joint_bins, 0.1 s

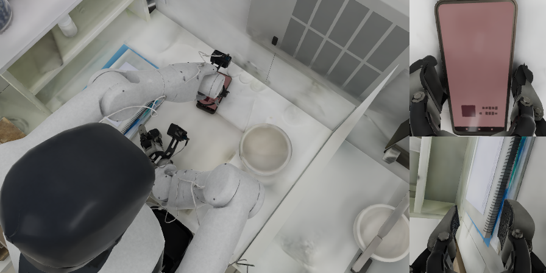R joints -163 102 123 -106 78 -31 -54, 320 194 91, 46 86 -24, 24 -38 -89, 49. L joints 167 97 -112 -43 -87 28 -27, 617 128 9, 37 10 -92, 21 -98 -2, 80. Camera 133 -208 1200, 25 20 -95, 62 -78 0

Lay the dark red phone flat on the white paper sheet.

128 128 128 128 128 128 128 102 126 127 128 126 128 128 128 116
